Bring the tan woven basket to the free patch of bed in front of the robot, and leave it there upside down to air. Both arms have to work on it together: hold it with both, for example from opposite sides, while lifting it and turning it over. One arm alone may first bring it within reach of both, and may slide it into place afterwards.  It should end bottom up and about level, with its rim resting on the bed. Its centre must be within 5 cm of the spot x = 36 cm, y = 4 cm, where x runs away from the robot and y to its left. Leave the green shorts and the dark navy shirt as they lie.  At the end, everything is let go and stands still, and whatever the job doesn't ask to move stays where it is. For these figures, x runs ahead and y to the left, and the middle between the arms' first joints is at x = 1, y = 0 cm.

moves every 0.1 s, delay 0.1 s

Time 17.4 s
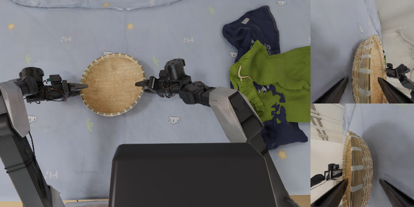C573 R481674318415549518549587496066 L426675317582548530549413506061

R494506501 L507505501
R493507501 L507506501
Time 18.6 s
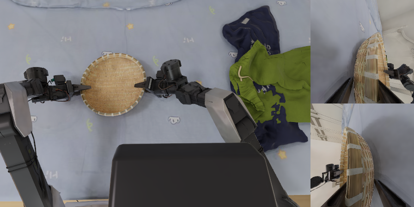C573 R479676318415550518550587495044 L428677318581549531550414506039

R500500500500500500494 L501500500499500500494
R500500500500500500494 L501499500500500500494
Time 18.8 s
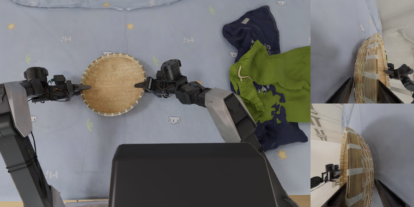C573 R479676318415550518550586495044 L428677318581550531550414506039

R500500500501500500504 L500499500500500499504
hold
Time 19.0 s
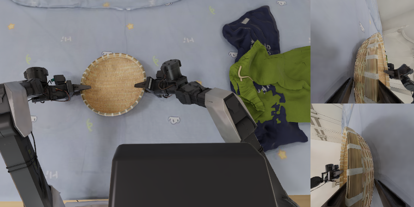C573 R479676318415550519550586495044 L428677318581550531550414506039

hold
hold
